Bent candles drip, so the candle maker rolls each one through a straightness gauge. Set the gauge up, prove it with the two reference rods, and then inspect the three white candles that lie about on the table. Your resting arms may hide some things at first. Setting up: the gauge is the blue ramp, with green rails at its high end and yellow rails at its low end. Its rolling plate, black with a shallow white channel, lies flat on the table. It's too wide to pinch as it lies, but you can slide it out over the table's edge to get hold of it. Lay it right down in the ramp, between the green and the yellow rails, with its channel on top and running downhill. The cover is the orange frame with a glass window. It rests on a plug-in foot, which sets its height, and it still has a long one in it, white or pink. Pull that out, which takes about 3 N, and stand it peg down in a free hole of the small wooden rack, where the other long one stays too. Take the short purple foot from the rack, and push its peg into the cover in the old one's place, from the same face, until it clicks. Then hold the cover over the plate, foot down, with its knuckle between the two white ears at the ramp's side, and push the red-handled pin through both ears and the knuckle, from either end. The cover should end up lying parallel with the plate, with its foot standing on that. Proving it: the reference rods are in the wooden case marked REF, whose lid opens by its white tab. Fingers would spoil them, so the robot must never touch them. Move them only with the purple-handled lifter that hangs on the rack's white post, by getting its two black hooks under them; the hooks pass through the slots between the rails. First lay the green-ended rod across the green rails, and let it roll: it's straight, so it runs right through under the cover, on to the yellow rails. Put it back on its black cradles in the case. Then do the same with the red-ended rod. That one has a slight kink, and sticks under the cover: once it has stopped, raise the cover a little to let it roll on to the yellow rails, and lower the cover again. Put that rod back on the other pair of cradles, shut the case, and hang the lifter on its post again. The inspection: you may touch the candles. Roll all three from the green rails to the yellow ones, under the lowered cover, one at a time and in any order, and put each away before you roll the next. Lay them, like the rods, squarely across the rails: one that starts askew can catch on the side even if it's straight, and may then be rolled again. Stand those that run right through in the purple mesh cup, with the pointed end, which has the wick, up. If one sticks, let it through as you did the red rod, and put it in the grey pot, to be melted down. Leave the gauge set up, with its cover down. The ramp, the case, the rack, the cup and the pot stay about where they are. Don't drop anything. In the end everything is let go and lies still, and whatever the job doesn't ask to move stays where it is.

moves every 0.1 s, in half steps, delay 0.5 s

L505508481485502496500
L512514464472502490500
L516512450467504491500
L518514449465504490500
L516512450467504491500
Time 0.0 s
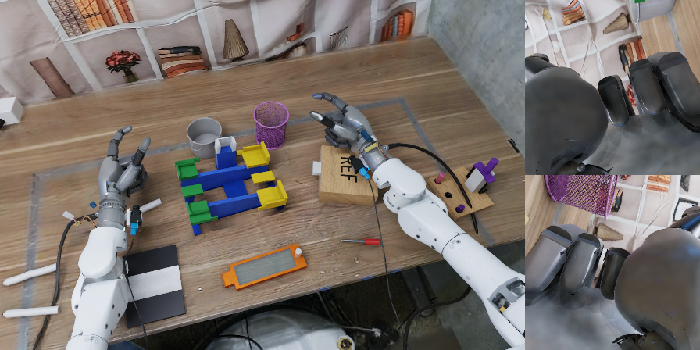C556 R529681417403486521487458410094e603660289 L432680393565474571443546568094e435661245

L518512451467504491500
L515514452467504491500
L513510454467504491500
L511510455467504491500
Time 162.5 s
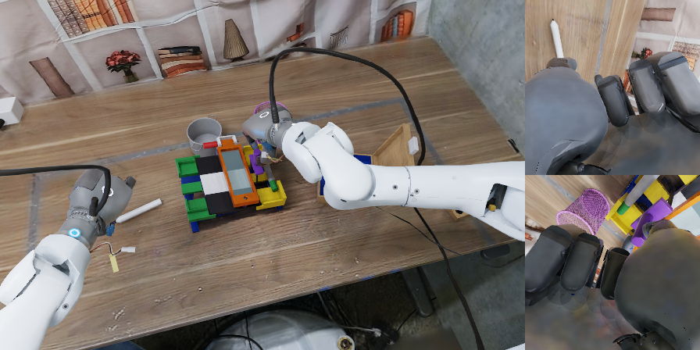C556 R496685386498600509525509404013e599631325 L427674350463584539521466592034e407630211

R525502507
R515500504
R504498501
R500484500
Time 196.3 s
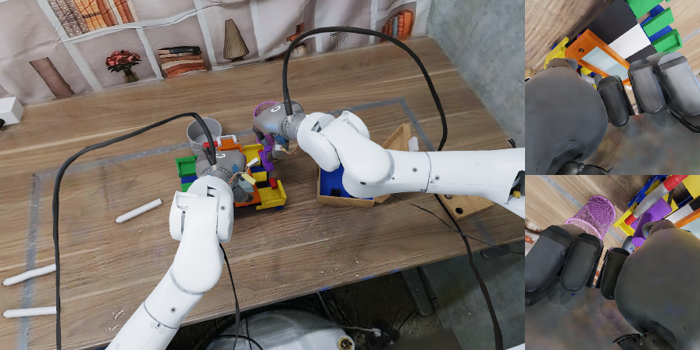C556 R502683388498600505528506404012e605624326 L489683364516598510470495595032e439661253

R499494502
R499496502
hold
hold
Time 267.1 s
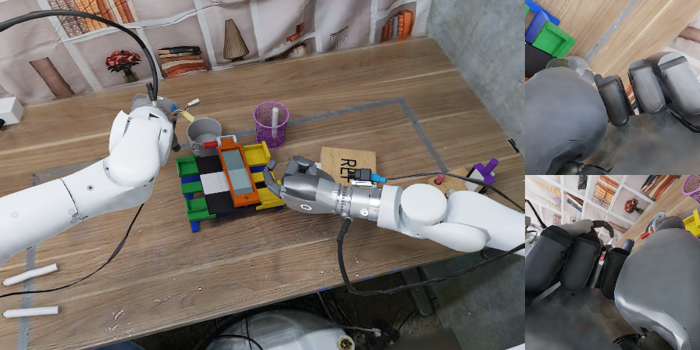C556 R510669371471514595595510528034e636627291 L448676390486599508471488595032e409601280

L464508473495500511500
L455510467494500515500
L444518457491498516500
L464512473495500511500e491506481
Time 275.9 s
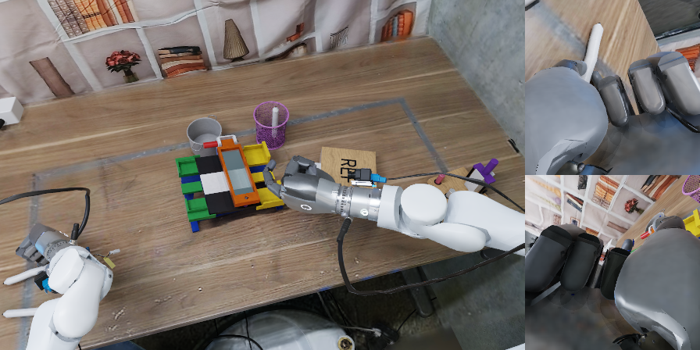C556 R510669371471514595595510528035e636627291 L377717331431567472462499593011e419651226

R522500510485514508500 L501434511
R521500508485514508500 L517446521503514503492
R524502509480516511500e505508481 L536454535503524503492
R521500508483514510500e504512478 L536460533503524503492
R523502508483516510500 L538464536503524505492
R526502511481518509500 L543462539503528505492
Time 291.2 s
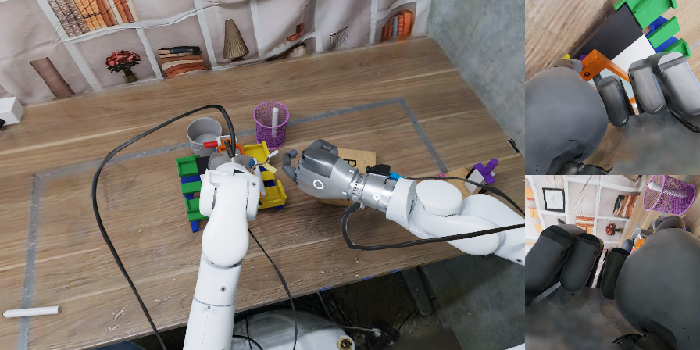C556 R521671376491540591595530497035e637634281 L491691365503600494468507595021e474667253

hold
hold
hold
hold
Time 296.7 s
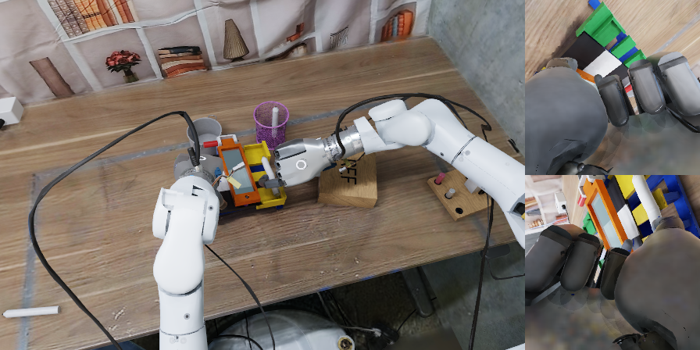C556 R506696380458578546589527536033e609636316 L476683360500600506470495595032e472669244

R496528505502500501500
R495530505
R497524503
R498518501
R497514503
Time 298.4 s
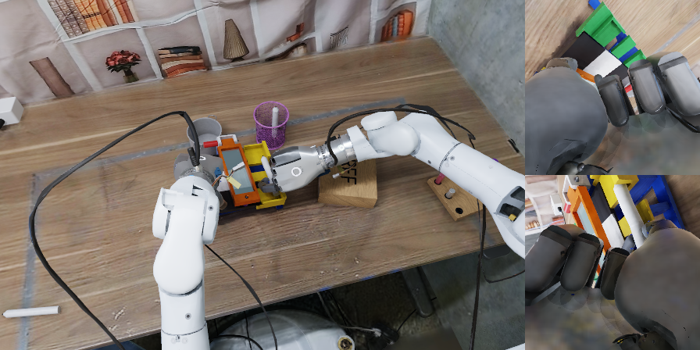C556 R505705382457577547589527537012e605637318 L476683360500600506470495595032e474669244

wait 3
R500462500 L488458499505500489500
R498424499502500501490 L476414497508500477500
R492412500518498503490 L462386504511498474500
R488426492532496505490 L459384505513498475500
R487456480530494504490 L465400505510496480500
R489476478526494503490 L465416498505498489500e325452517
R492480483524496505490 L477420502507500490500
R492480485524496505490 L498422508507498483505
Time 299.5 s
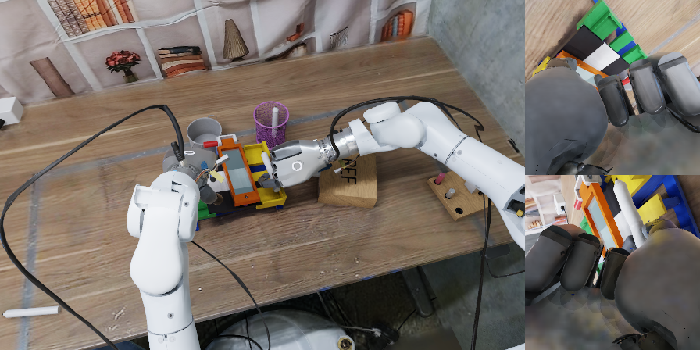C556 R504696382458576549589526537012e608635318 L474673359512599508471496596032e469668246

R492480485524496503490 L508424508505496481505
R490480485524496503490 L516424509503498482500e441452533
R490480485524496505490 L528432510500498484500e442446542
R490480483522496504490 L537436515502498486500
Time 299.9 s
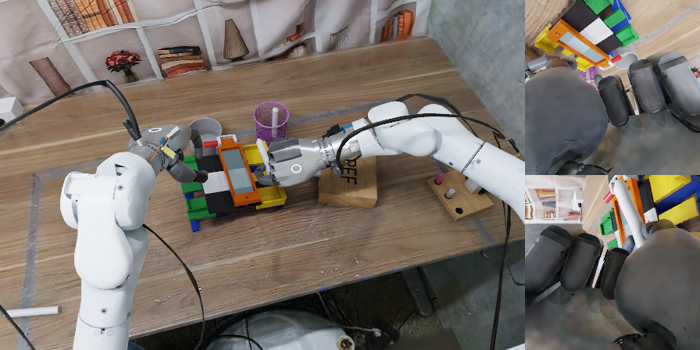C556 R502687380454563562587520545012e616634313 L470654359529595514469496595032e441662251

R492480483522498504490e521492485 L546438515500500484500
R490478485524498505490 L554444515499498481500e474448555
R490482483524496503490 L555450520497496482500e479444559
R489484480522496502490 L553454517496498484500
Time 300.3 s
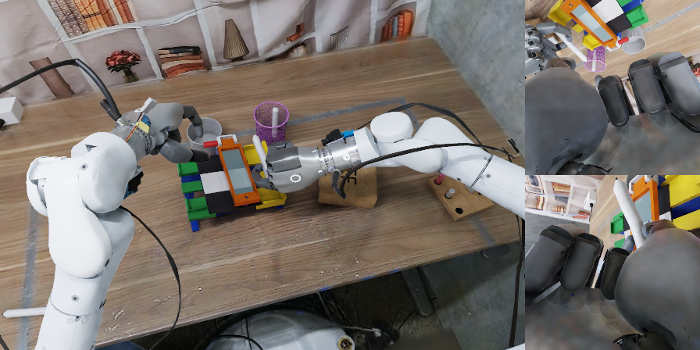C556 R501683379451552571586513549012e619634310 L472642360542590516466499594036e431656256

R489478480528494504490 L540476522491496479500
R486474477532494505490 L530500527485492473500e510484530
R488478478530496504490 L504534524480490474500e499498502
R488480478526496505490 L475552522482490482500
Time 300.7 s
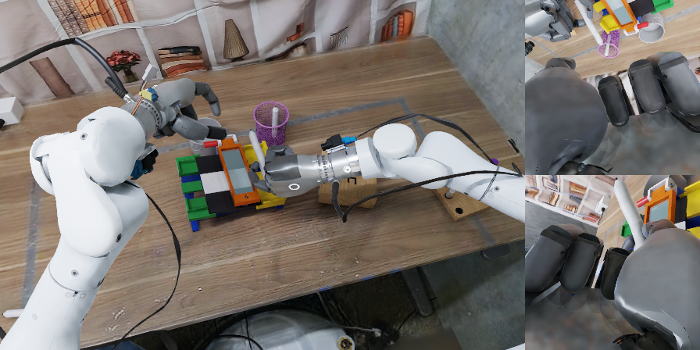C556 R499678376449535578585506553012e624633306 L482630364555582516464506593036e425646266

R490484483520496503490 L466556517485490485500
R492484485520496503490 L469560514485492485505
R491484487520496503490 L470558510485492485505e491510474
R494488486516498502490 L470554510487492488500e483502479
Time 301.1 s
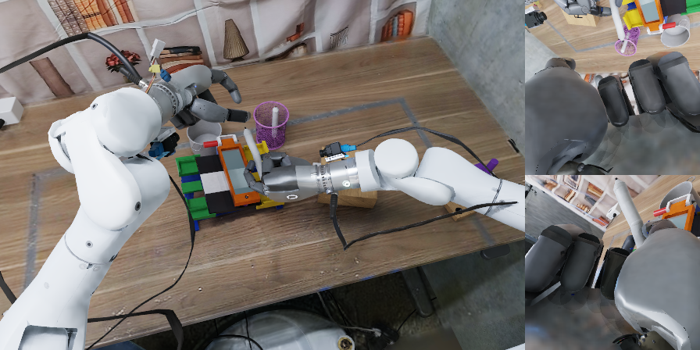C556 R496672374445516582583495556012e626633303 L490627368567573512462520590036e426642273

R495490488514498502490 L468542510490492493500
R496494493508498502490 L482526505493496496500
R499500496 L499522502
L510520503497500497500
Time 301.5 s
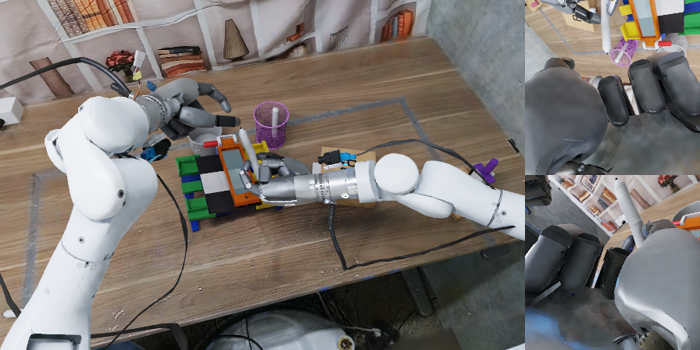C556 R494668371443500582581488557012e627634301 L484638371574566509460533586039e427645270

L512522501e497498497
L510520501e492496498
L504516501498498501500
L506514502
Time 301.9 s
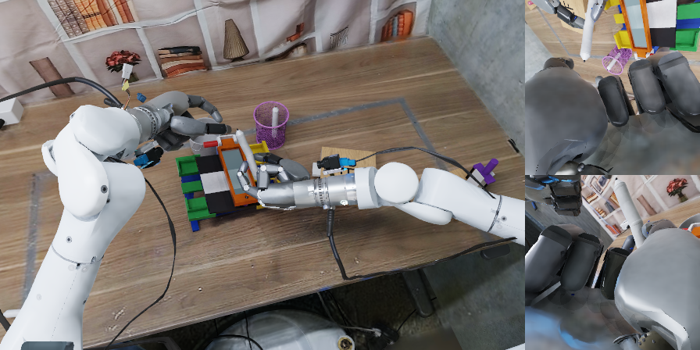C556 R493666370442493581581484557012e627634300 L480645373577563509458540582040e426646267

L506512502498498499500
L506514502
L506512500
L504508499
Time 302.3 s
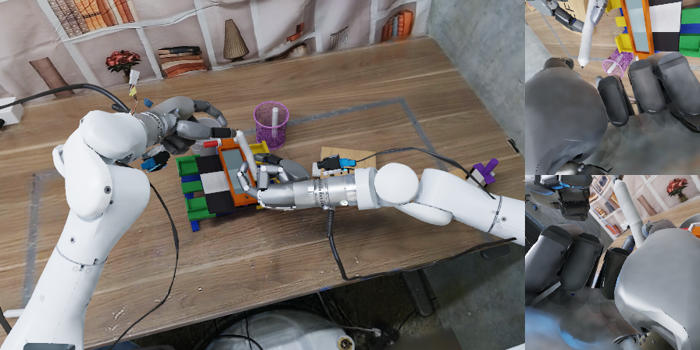C556 R493666370442492581581484557012e627634300 L482648374578562508459542581040e426647266

hold
hold
hold
L510508501
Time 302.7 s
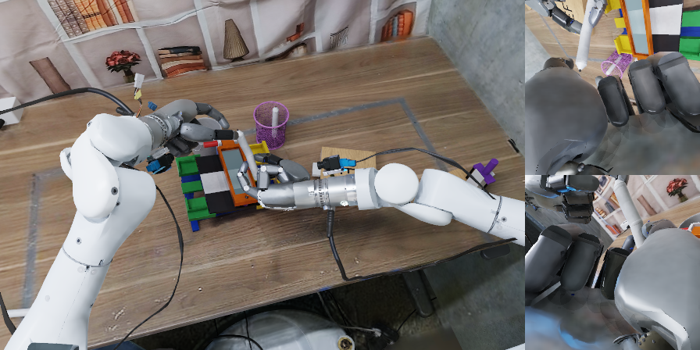C556 R493666370442493581581484557012e627634300 L483650374578562508458542580040e427647266

L516514500
L519516497
L511510497
L511508499499502498500
L512506501
L513508499
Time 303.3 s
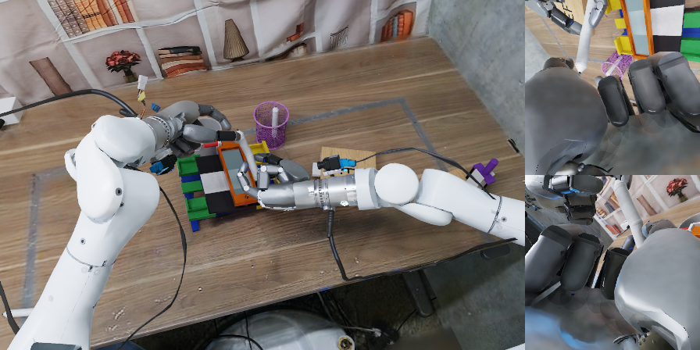C556 R493666370442493581581484557012e627634300 L484652374578562508458542580040e428648266

L513510499
L513510499
L509506498
L502504499498500499460
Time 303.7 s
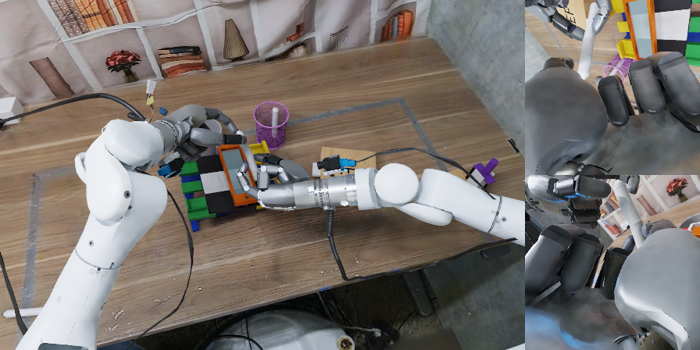C556 R493666370442493581581484557012e627634300 L487654374578562508459543580040e429649266

L500502500498500499460
L500500500499500502490
L500500500500500500490
L500498500500500500490
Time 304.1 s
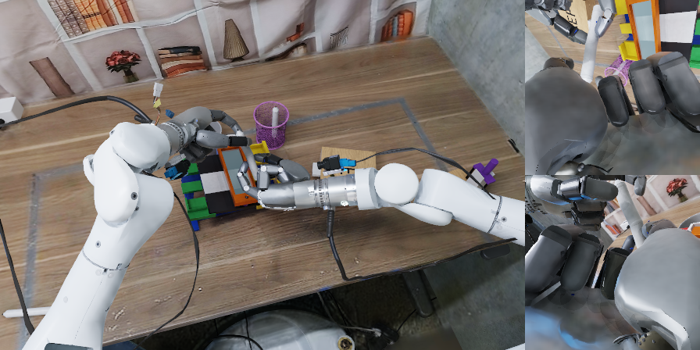C556 R493666370442493581581484557012e627634300 L489655374579561507459543581040e430650266

hold
hold
hold
hold
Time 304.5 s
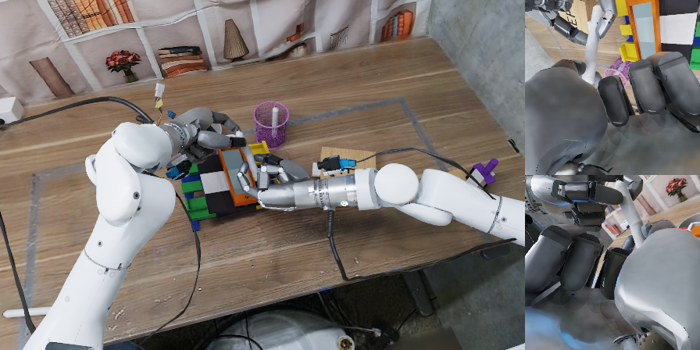C556 R493667370442493581581484557012e627634300 L489656374579561507459543580013e431650266

hold
hold
R498500499500500500527
R498500499500500500527
R500500500500500500518
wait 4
R517502476
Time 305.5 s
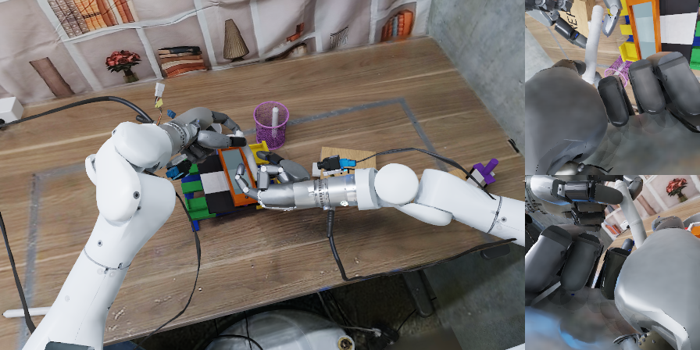C556 R493667370442493581581484557032e627634300 L489656374579561507459543580013e431650267

R534504452
R529508454
R541504472491506502500
R560496486484512506500
R547498488489508503500
R545498496488510505500e522470475
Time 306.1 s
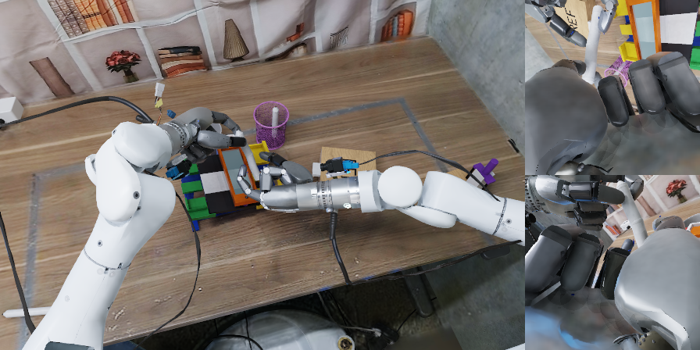C556 R496666367442492581581484556034e630632299 L489655374579561507459543580013e430650267

R549492503485512508500e522466475
R550496506486512504500
R529500500491508502500
R521498498493506502500
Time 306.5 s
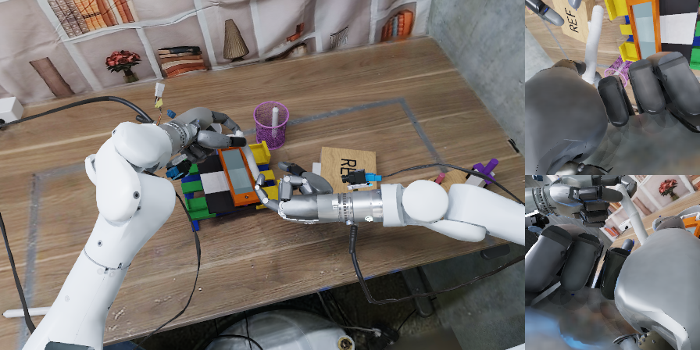C556 R505666362446496584584490553034e637623294 L489655374579561507459543580013e430650267

R523496500493506504500e508482488
R524498503493506502500e508484488
R522502502493504502500
R518502501496504501500
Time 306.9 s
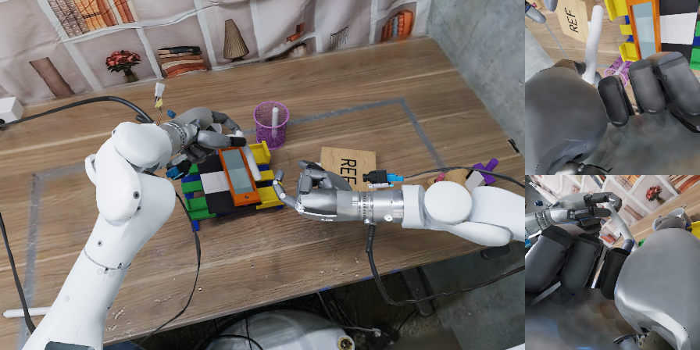C556 R514664363453502588588498547034e640616290 L489655374579561507459543580013e430650267

R518502503496504501500
R516502502496504501500
R518502503496504501500
R515502500496504501500
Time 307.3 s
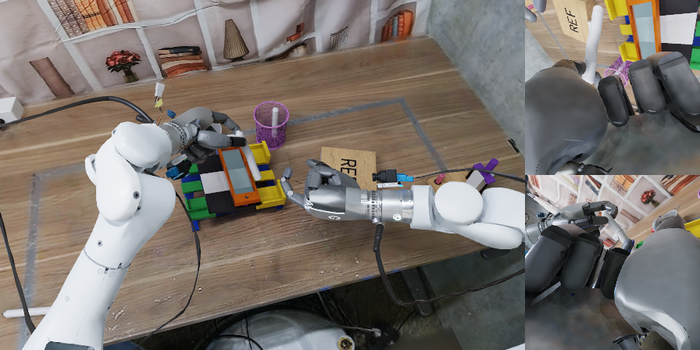C556 R517663364457505590590502543034e642612289 L489655374579561507459543580013e430650267

R508504500
R504504501e503510490
hold
hold
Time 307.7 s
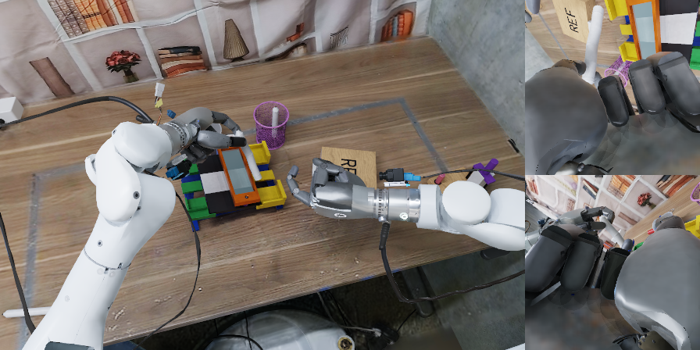C556 R521663364459507591591505541034e643611286 L489655374579561507459543580013e430650267

R502504501
R502504501
hold
hold
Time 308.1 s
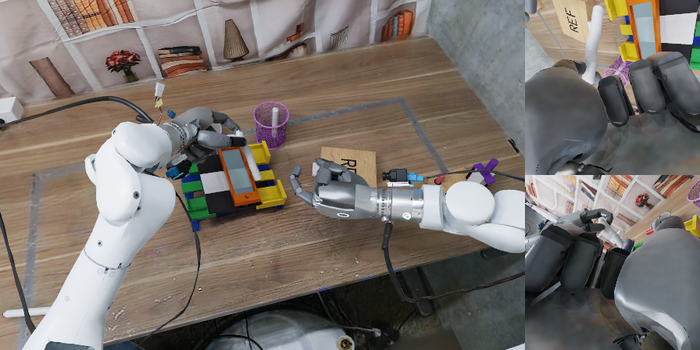C556 R522663364460508591592506540034e643611285 L489655374579561507459543580013e430650267

L483492522508498502490
L466484547515498504490
L455480558519498505490
L471490536512498503490
L471498536512498501490
L465500550518498503490
L454502560518496503490
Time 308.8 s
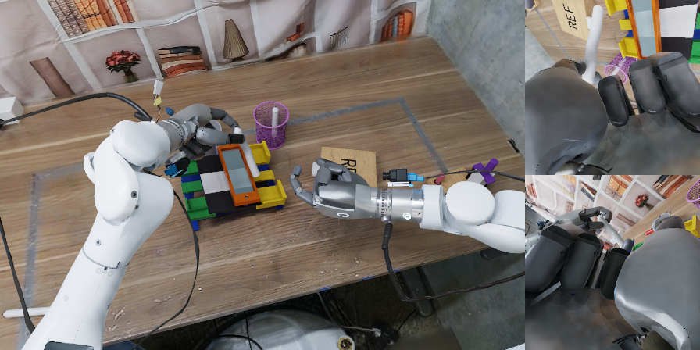C556 R522663364460508591592506539034e643612284 L489655375578562508459541581013e430650267

L473504536510498503490
L471514536510498503490
L466516548517498505490
L455526556518496503490e517510499
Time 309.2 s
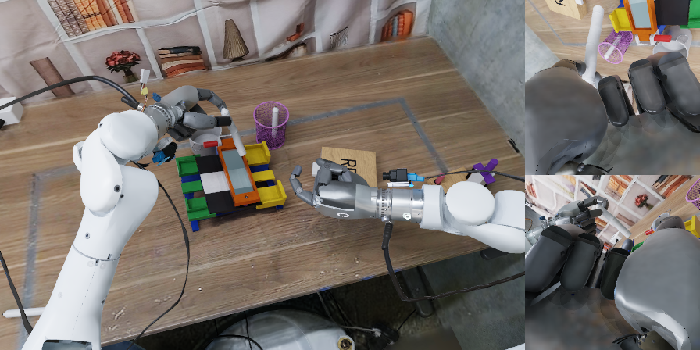C556 R522663364460508591592506539034e643612284 L481651386576563517457528586013e431650266

L474522532510498501490e515508500
L474530532508498500490
L469536543513500504490
L459548549515498504490
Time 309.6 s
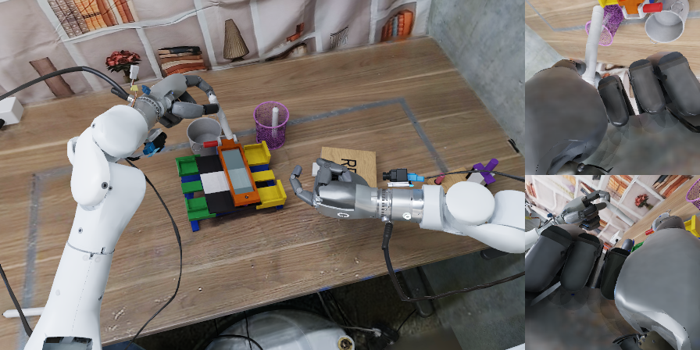C556 R522663364460508591592506539034e643612284 L474651396573563525456517588013e432651266

L474530532510498503490
L477532529508498502490
L477534537512498501490
L473544538510498503490
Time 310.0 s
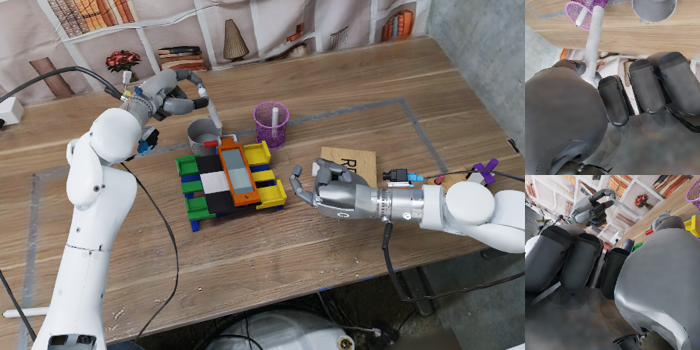C556 R522663364460508591592506539034e643612284 L468656404572562532455506589013e434652266

L479538531508498502490
L488530520
L495530509
L499526504502500501490
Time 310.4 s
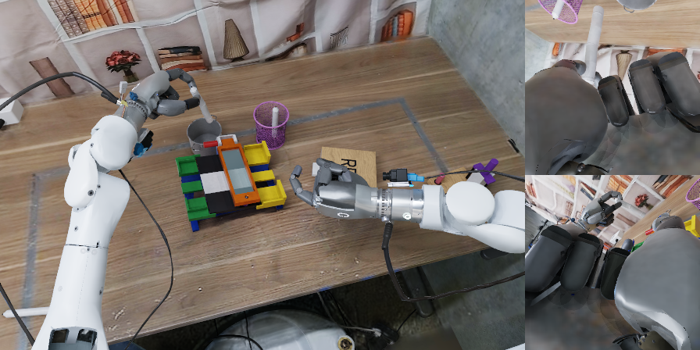C556 R522663364460508591592506539034e643612284 L462662411570560539454497589013e434651268

L499520504
L501518504
L501516504
L501514504
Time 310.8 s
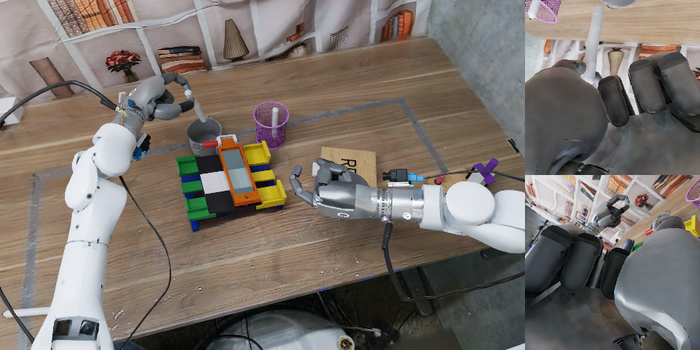C556 R522663364460508591592506539034e643612284 L458669416569559542453492588013e435650271

L501514504
L501512502
L503506503
hold
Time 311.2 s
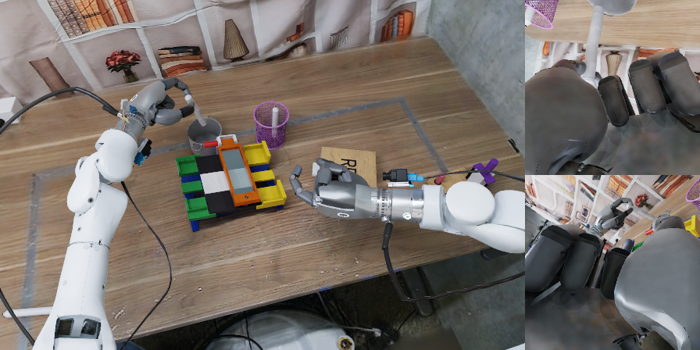C556 R522663364460508591592506539034e643612284 L458673417569559543453491588013e436650272

hold
hold
hold
hold
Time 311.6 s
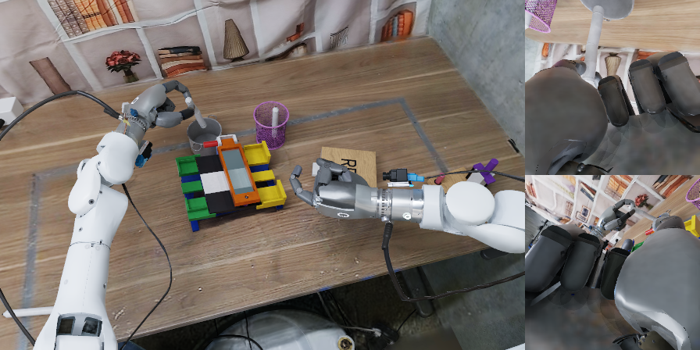C556 R522663364460508591592506539034e643612284 L457676417569559543453491588013e436650272

hold
hold
L501520498504502501490
L503542497
L502564494
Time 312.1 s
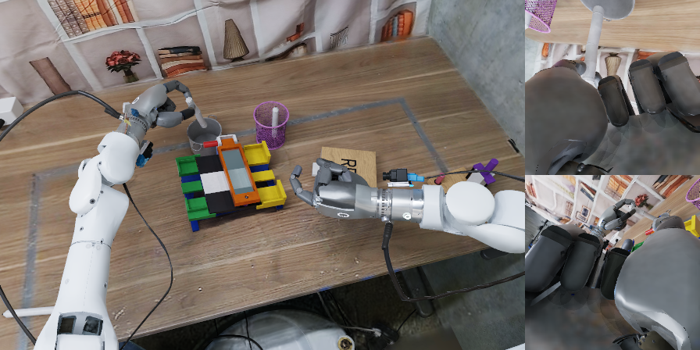C556 R522663364460508591592506539034e643612284 L458676417569559543453491588013e436650273

L501564496
L500558500
L498552499
L500530500
L498520501
L499518502
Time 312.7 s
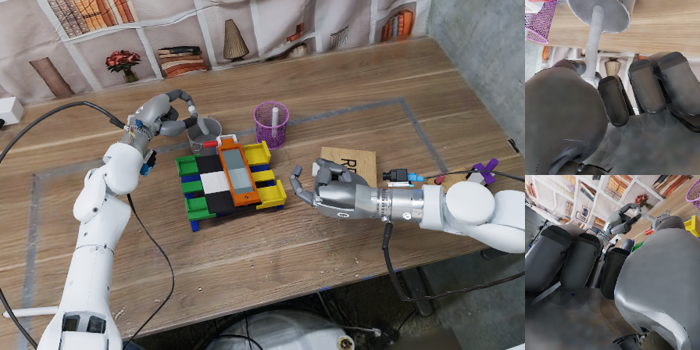C556 R522663364460508591592506539034e643612284 L458682417569558543454489588013e437650273

L499514502500500500516
L500506500500502500516
L499498502500500500511
hold
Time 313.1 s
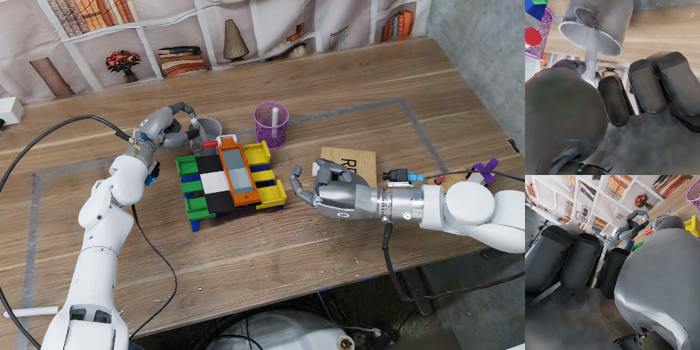C556 R522663364460508591592506539034e643612284 L458693417569558543454489588013e439648277

hold
L499504498
L499504498
hold
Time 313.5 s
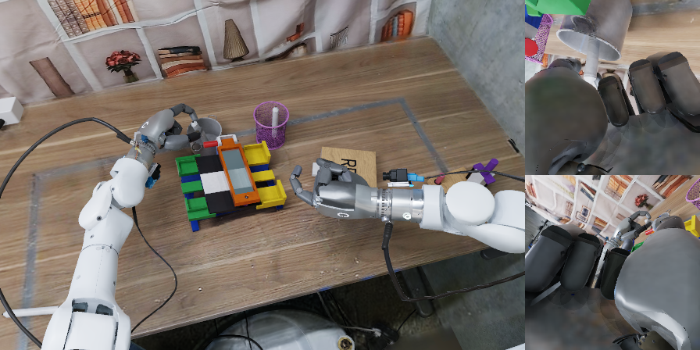C556 R522663364460508591592506539034e643612284 L458695417569558543454489588024e440647279

hold
L499472498
L498442499
L500452500
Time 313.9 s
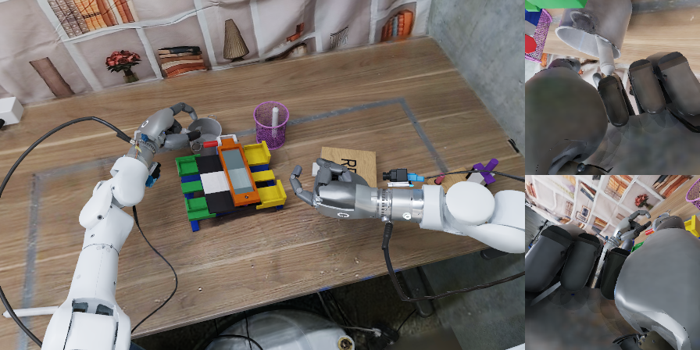C556 R522663364460508591592506539034e643612284 L458694417569558543454489588025e440647278

L499484498
L499506496
L496504499
hold
hold
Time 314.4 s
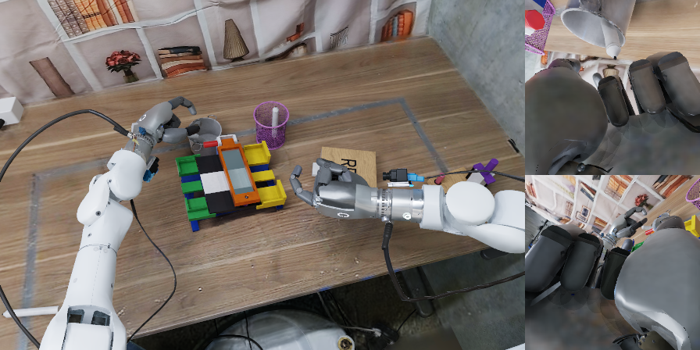C556 R522663364460508591592506539034e643612284 L458689417569559543454490588025e439649276

hold
hold
L490458491499502504500
L482420482498502506500
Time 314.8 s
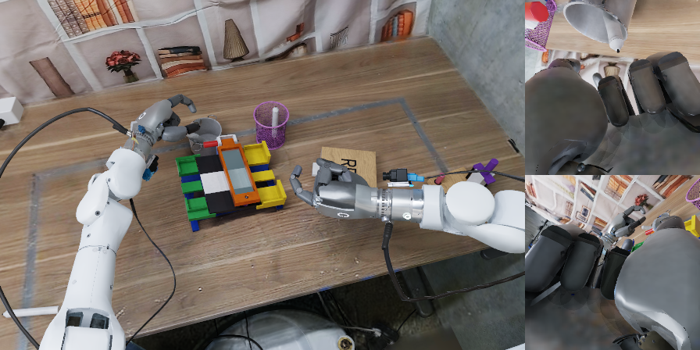C556 R522663364460508591592506539034e643612284 L459687417569558543454489588025e438649274

L468440466498502514500
L463492446494504521500
L462524437490502522500
L461522439490502522500
L463520438490504522500
L460518441490504522500
L461520439489504524505
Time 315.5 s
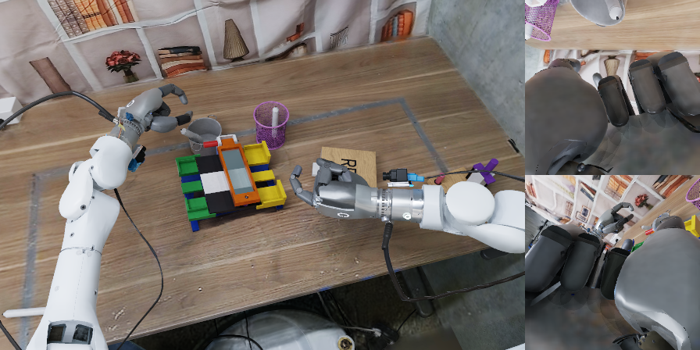C556 R522663364460508591592506539035e643612284 L454677412565564540457488589025e432650268

L461520439491504524505
L463518440492504523500
L461520439490502522500
L459520439489502524500
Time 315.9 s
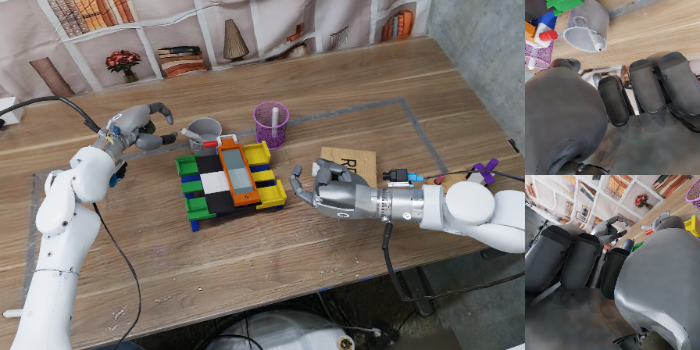C556 R522663364460508591592506539035e643612284 L447680402556575535460488591025e426651260

L463520440490504522500
L463520440490504522500e483490458
L461520439489504524500e483490458
L465518440490504522500
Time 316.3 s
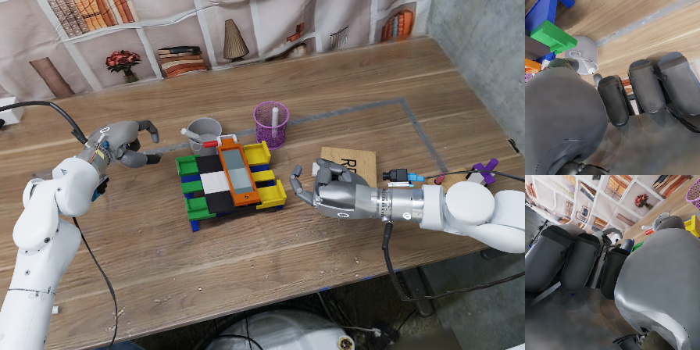C556 R522663364460508591592506539035e643612284 L438684389542587527465488593029e419648250

L463518438490504522505
L462520437490504522505
L463520440490504522500
L463522438489504524500
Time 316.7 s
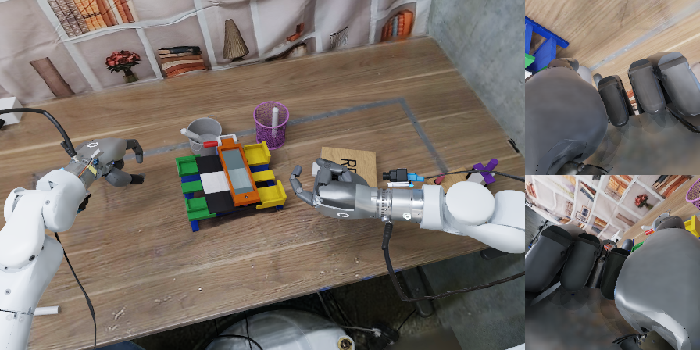C556 R522663364460508591592506539035e643612284 L430688377528594519469490595029e414645242

L464522436489504524500
L463522438490504522500
L463520438490504522500
L464520436487502523500
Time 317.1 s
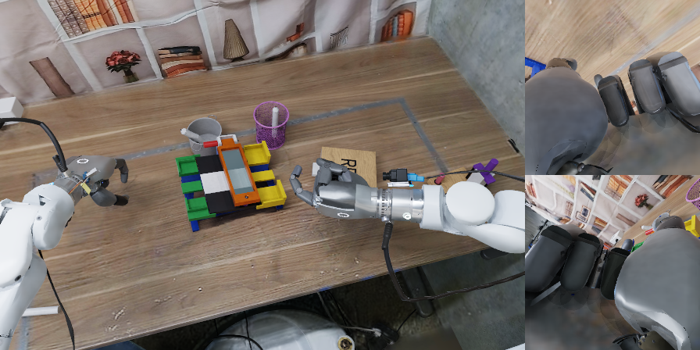C556 R522663364460508591592506539035e643612284 L423690367515598513472491596033e411642235

L465522438488502521500
L465522438490504522500
L462522435489504524500
L466522436488504521500e503490461
